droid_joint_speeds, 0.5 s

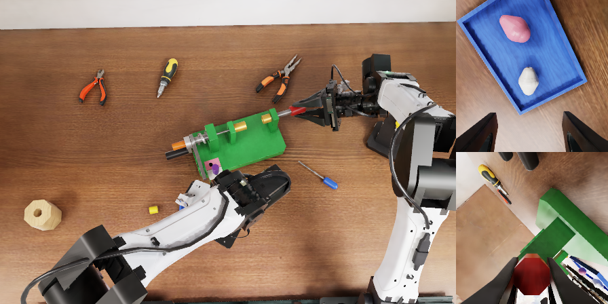R joints -6 132 93 -46 -66 45, 451 -140 82, 12 91 -40, -68 -22 -70, 22. L joints -53 98 64 -60 -10 -113, 191 46 78, 9 16 -98, 86 -51 0, 49. Camera 39 34 883, 36 0 -93, -2 -100 -1

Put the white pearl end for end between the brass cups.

[0.00, 0.01, 0.01, -0.01, -0.01, 0.00, 0.91, -0.02, 0.03, -0.02, 0.03, -0.04, 0.01, 0.48]
